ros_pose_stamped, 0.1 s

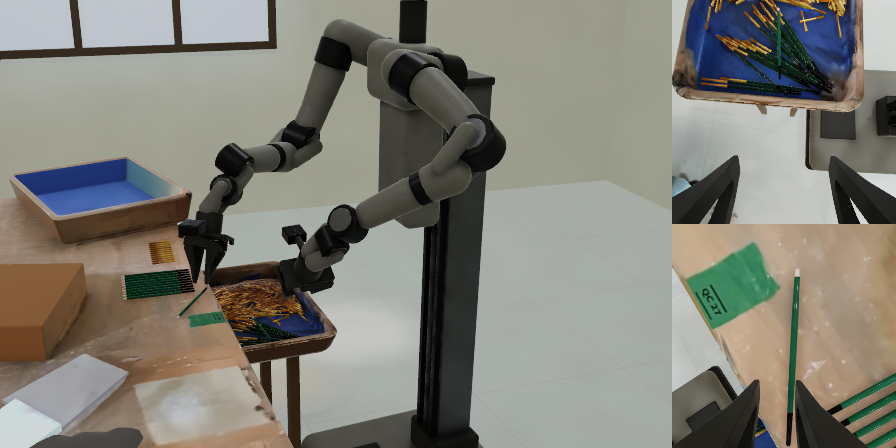R 555 111 48, 28 41 -87, 83 -56 0, 22. L 359 151 0, 2 -61 -79, -100 -4 1, 59. Base. Camera 863 1614 716, -35 -87 -34, -93 37 0
right_pose: {position: {x: 0.5551, y: 0.1111, z: 0.0477}, orientation: {x: -0.855, y: -0.451, z: -0.226, w: 0.118}}
right_gripper: {position: 0.0222}
left_pose: {position: {x: 0.3590, y: 0.1508, z: 0.0004}, orientation: {x: 0.685, y: -0.653, z: 0.228, w: 0.227}}
left_gripper: {position: 0.0593}
base: {forward: 0.0000, left: 0.0000, turn_left: 0.000}

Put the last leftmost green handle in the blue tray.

right_pose: {position: {x: 0.5571, y: 0.1111, z: 0.0493}, orientation: {x: -0.854, y: -0.452, z: -0.229, w: 0.117}}
right_gripper: {position: 0.0239}
left_pose: {position: {x: 0.3590, y: 0.1508, z: 0.0003}, orientation: {x: 0.685, y: -0.653, z: 0.228, w: 0.227}}
left_gripper: {position: 0.0605}
